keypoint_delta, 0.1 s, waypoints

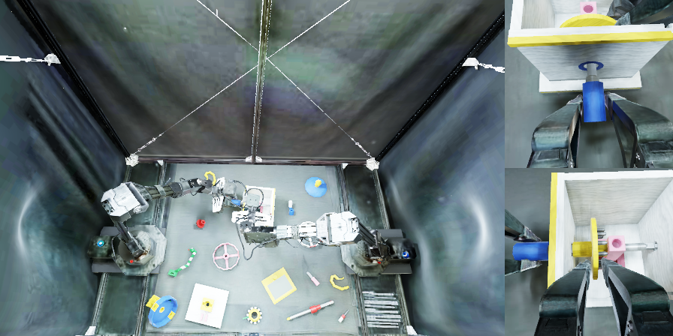R 40 1143 394, 7 69 72, 100 0 -9, 10. L -34 1169 429, 71 70 -7, -9 -2 -100, 21. Camera 1236, 3 89 46, 100 -3 0

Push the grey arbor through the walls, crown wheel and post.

R498482482495500501504500500 L498500500502499515500498492
